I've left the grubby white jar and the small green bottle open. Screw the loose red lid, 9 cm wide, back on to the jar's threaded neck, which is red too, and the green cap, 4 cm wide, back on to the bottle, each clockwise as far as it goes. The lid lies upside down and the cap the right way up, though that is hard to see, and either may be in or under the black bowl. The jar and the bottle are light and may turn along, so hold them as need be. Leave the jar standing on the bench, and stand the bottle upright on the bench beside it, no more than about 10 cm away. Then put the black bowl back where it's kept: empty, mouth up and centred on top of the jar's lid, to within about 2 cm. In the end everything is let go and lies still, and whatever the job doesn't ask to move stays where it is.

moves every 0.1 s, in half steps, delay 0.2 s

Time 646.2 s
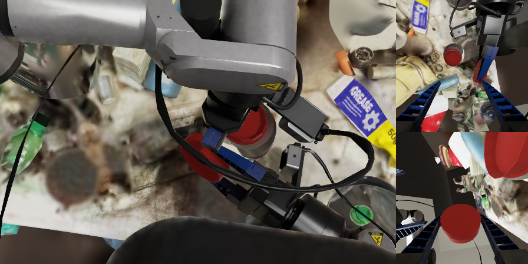C576 R504685287419501559503600503087e569657187 L516667301499600500438499422102e453589295

R515512507567498441490 L519522530502562500500
R517510507567496441490 L519522528500560500500
R517506509567494441490 L518518522500550500500
R515508509567494441490 L513514519500536500500e519492495
R515506509567494441490e513496496 L508508510500518500500e515478495
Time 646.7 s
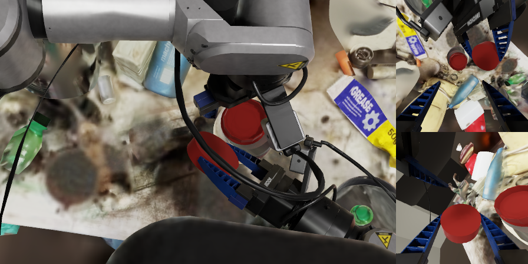C576 R508689288419508559550562560087e569657186 L521672308500600500407500464102e458590294

R515508507566494441490e513494494 L501502506
R511508504554494451490
R508504503541496463490
R505502505522498482490 Le505482497
Re508498501 Le505482497
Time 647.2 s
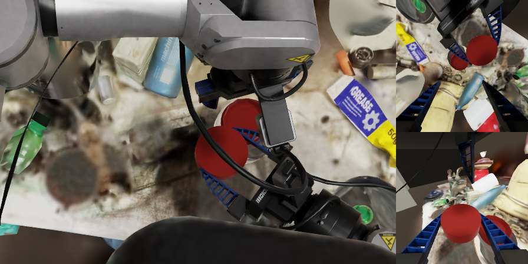C576 R511690290421514560561503580087e570656185 L521673309499600501405499468102e460589294

L499498504
hold
hold
hold
hold
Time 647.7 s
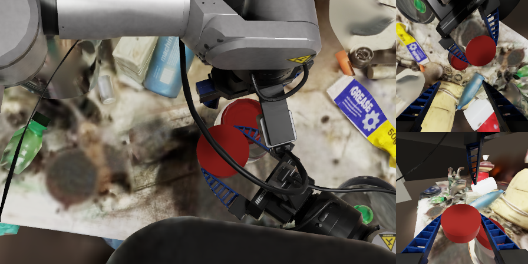C576 R511690290421514560560500580087e571656185 L521673309499600501405499469102e460587293

hold
hold
R498498502e504500501
R493492505503498505490e516500511
R486484510505494507490e530502526
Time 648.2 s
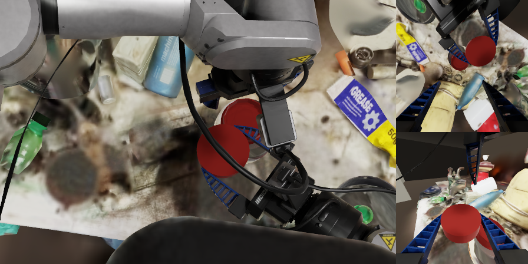C576 R510690290421513560561500580087e573656187 L521673309499600501405500469102e460587293

R485490516505492507490e542500540
R488492520506492509490e552498552
R500504524503494507490e556494559
R511516530e560488564
R524526537497498495490e557482565
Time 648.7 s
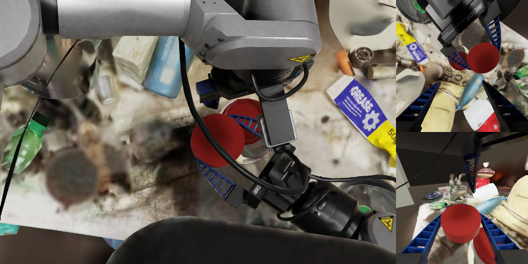C576 R509687295418504557557502582087e582655195 L521673309499600501405500469102e460587293

R535536541494500491490e554478562
R545538543494504489490e547476555
R548536539496506489490e539476546
R541530530496506489490e528480536
R527520519497502491490e517488521
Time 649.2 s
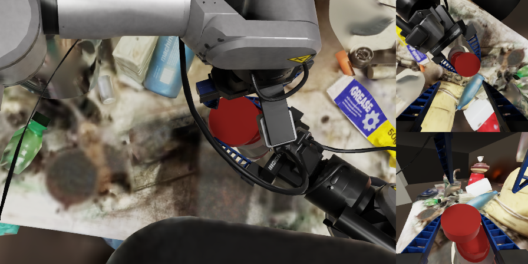C576 R519695307421511560560501580087e594651209 L521673309499600501405500469102e460587293

R509506506e506496509
hold
hold
hold
hold
